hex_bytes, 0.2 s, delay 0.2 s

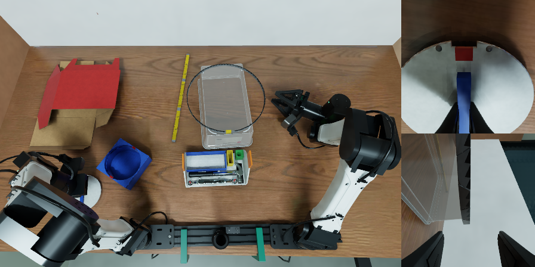R 251 709 414, -90 0 44, 0 -100 0, 48. L -415 793 110, -1 100 -4, 99 2 13, 10. Camera 820, -2 93 37, 100 2 0

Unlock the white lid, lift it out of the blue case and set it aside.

8008008008008008007BA8007FD7F880580580CFFF
